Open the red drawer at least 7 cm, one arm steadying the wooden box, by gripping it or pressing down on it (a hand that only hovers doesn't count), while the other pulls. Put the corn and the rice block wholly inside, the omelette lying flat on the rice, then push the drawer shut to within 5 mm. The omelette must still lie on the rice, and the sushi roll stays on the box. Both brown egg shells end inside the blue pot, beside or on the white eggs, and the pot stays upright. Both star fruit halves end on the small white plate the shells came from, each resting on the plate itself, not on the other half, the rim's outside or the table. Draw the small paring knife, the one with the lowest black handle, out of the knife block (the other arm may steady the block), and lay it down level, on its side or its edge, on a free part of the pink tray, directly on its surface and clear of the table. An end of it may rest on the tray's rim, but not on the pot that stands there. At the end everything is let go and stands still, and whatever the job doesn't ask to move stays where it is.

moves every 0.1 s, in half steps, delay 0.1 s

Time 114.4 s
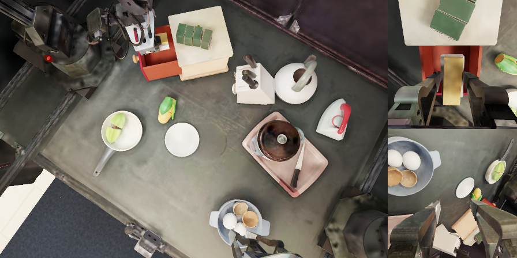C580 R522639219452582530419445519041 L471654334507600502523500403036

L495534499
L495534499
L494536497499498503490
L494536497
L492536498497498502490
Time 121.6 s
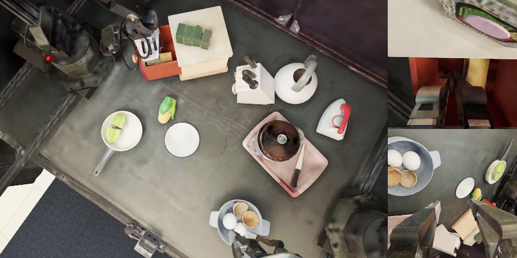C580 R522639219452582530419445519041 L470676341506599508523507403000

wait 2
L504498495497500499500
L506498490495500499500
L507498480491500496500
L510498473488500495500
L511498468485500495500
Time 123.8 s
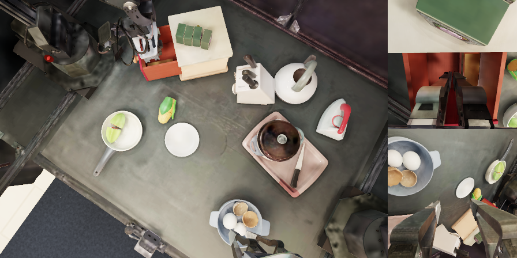C580 R522639219452582530419445519041 L471669335509599496523494403000

L507464496502500496500
L508464498
L507466496
L507464496
L505464497502498499519
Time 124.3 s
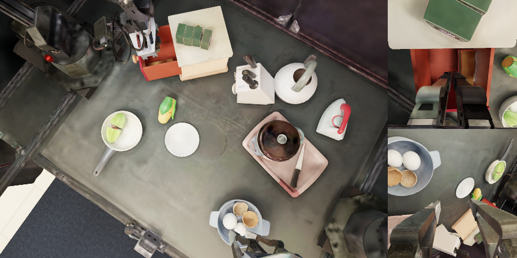C580 R522639219452582530419445519041 L471663334509600498522496403000

L504464495503500498519
L504464495503500498531
L503464494503500498522
L504464495503500498532
L504464495503500498522
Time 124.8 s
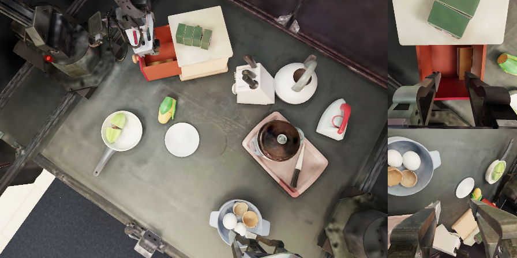C580 R522639219452582530419445519041 L470657334508600500522498402043

L501474497502498499511
L498484501
L498490501500498500500
L501492502
L503494501
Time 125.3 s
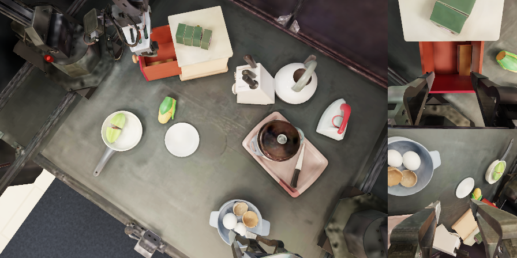C580 R522639219452582530419445519041 L469654334507600502522500402060

L506494499
L506494499
L506494499
L504494500
L503496501
hold
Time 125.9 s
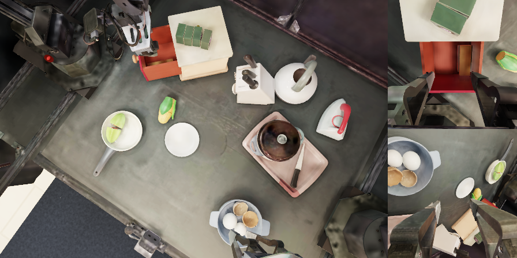C580 R522639219452582530419445519041 L469654334507600502522500403060

hold
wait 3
L502500499500498500500
L504500495501494502500
L507500489499488503500
L509502481499484503500
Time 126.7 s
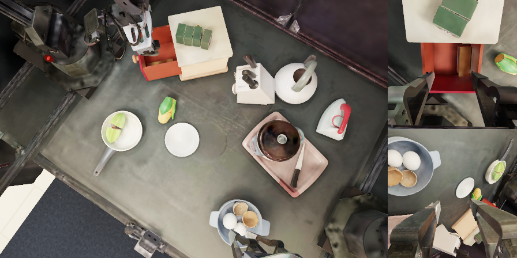C580 R522639219452582530419445519041 L470653333508600502526500403060

L514502473499480503500
L516502468499476503500
L516502463499472503500
L518502459499470503500
L518504455500470504500
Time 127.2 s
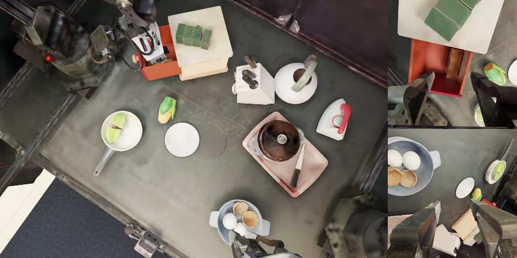C580 R522639219452582530419445519041 L474653327506600502546499411060

L517504453502468503500
L515504450501468502500
L511504452501470502500
L510504455501472502500
L507506457501474502500
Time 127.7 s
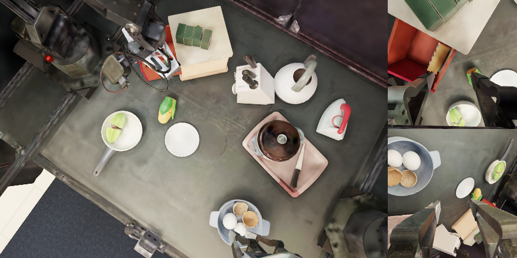C580 R522639219452582530419445519041 L477654317504600504568500427060

L506506459503476501500
L505504465503480501500
L503502473502486499500
L502502483500492500500
L501502490
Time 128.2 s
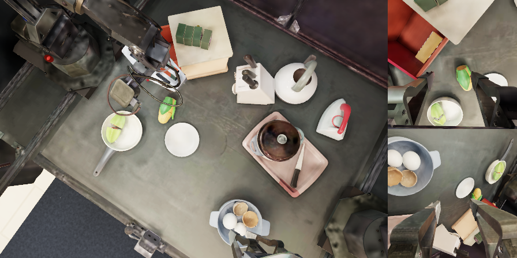C580 R522639219452582530419445519041 L478654310503600506580501440060

L500502496
L500500496
L500500496
hold
L498502497
L500500496
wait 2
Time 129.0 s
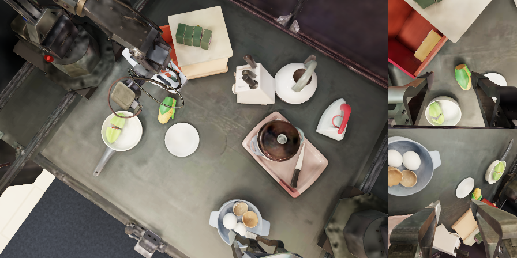C580 R522639219452582530419445519041 L478654309503600506580502440060

hold
L500506496500496500500
L502518480502486499500
L503536461502476499500
L501552446503468498500
L499556443502466496500
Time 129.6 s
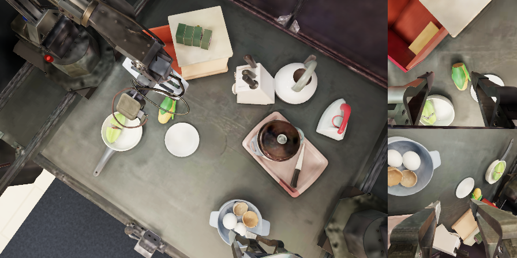C580 R522639219452582530419445519041 L478659305502600507587502451060

L495552447502470496500
L496536465501480497500
L499518482501492497500
L504504495
hold
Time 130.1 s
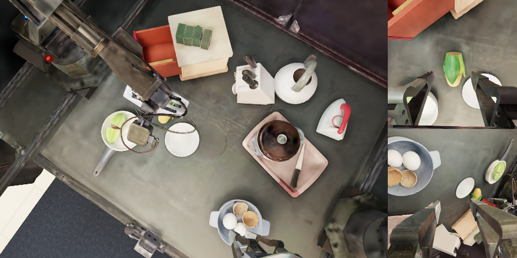C580 R522639219452582530419445519041 L477667296502600509594501466060

hold
hold
L499508503501500502500
L496516505
L496522505
L494526506
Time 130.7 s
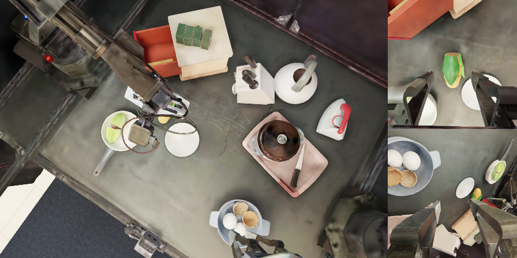C580 R522639219452582530419445519041 L478669296502600509594501466060

L492530507
L491532508
L492530507
L492530507
L493530508
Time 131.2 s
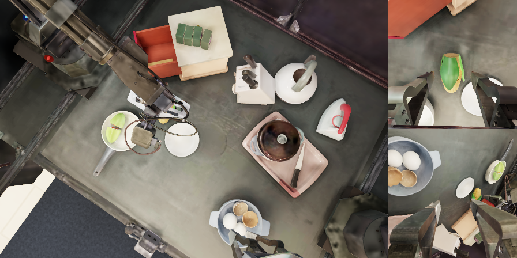C580 R522639219452582530419445519041 L478674295502600509594501466060

L492530510
L494520506
L498512504500498500500
L498506504
L497504506
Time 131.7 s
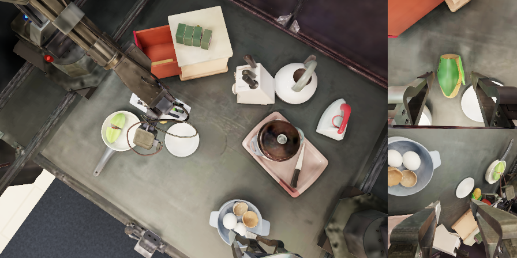C580 R522639219452582530419445519041 L479678295503600508594500467060

L492504507
L493504508
L492504507
L493504508
L492502507501500502462
L496500505500500500462
L499500503500500500476
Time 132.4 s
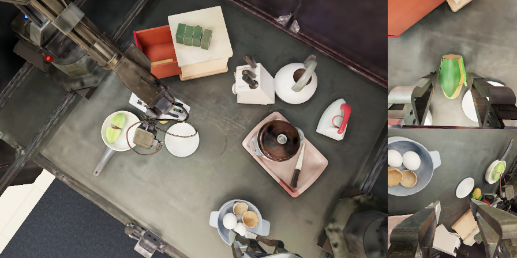C580 R522639219452582530419445519041 L478678295502600509594501467045

L501498502500500500479
L499498503500500500480
L499498503500500500480
L502488499499500498490
L509478495498500497490
L509470495
L509466492
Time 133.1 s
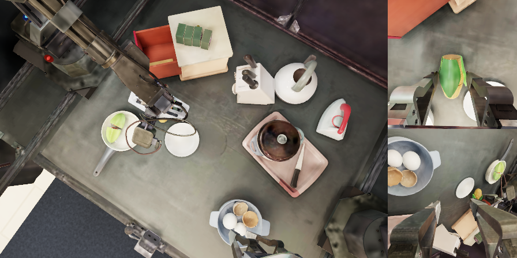C580 R522639219452582530419445519041 L477677296502600509594501467043

L512462493
L511460491
L511460491
L510460489
L511462491
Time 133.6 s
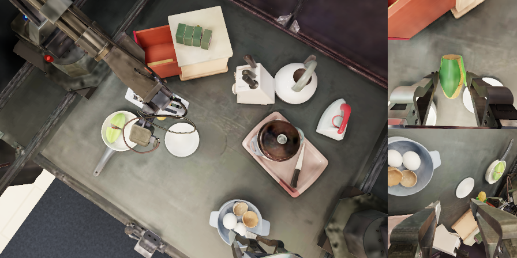C580 R522639219452582530419445519041 L477671297502600509594501467043

L513460490
L512460488
L512460488495502496490
L510460489
L510460489
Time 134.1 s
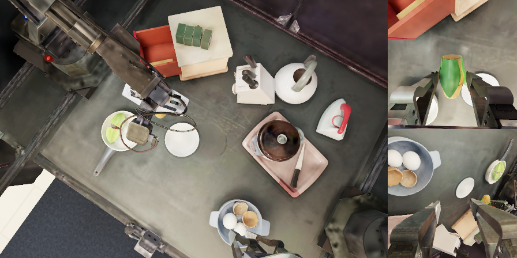C580 R522639219452582530419445519041 L477664296502600509594501467043

L510460489
L510460489
L511460491
L509460492
L510460489
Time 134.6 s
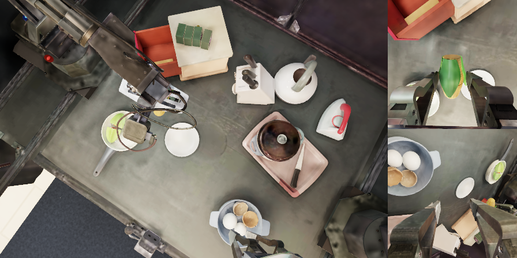C580 R522639219452582530419445519041 L477658296502600509594501467043

L510460489
L510458489
L510458489
L505470493499502498490
L504480495
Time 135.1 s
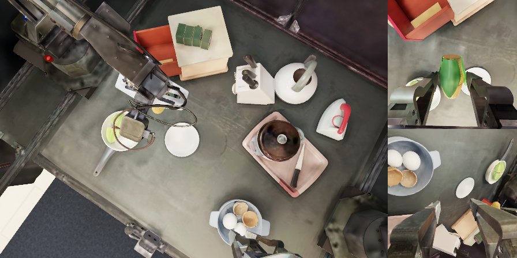C580 R522639219452582530419445519041 L478652296502600509595501468043

L504486495
L507488492
L507488492
L506490490
L506490490
L507490492
L508490490
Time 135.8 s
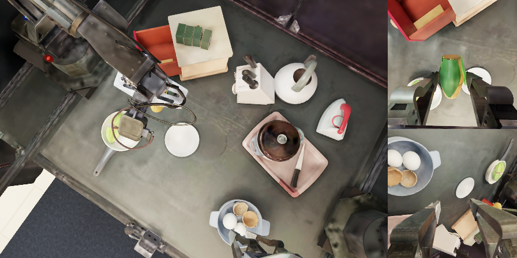C580 R522639219452582530419445519041 L477650297502600509595501468043

L505494493
L502498496
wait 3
L500500500
L500500507501504502490
L504498514499508503490
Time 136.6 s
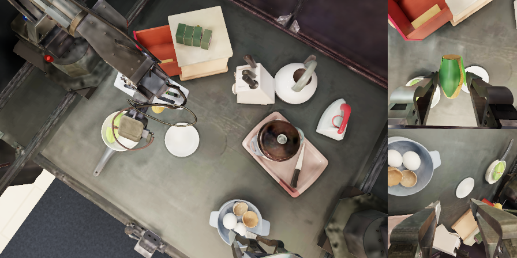C580 R522639219452582530419445519041 L478649296503600508594500466043

L504498523499512503490
L504498535499516503490
L503500545499518503490
L500502551499522503490
L500504556499524503490
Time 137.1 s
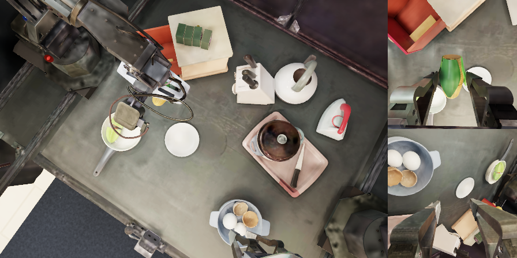C580 R522639219452582530419445519041 L480648301504600507588500452043

L497506558499528503490
L492506562499530503490
L491508563499530503490
L486508564499532503490
L486510564499532503490
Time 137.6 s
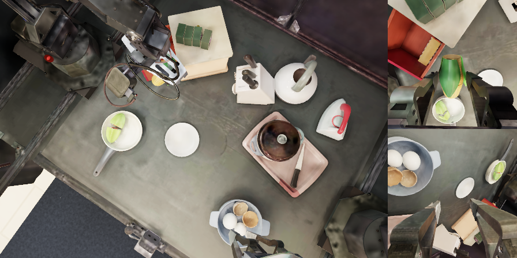C580 R522639219452582530419445519041 L480647313505600504572499431043

L482510561499532503490
L480512560502532503490
L477512555502532503490
L476512554501530502490
L475514549501528502490
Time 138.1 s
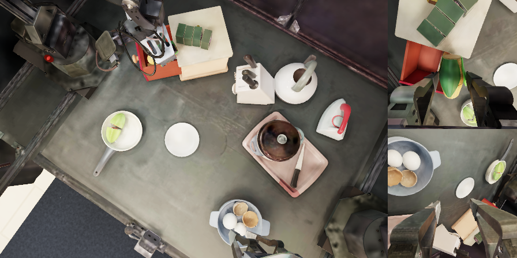C580 R522639219452582530419445519041 L478647325507600503549499413043

L475516545502526503490
L475516540502524503490
L475516536502522503490
L477516532502518503490
L477516525502514503490
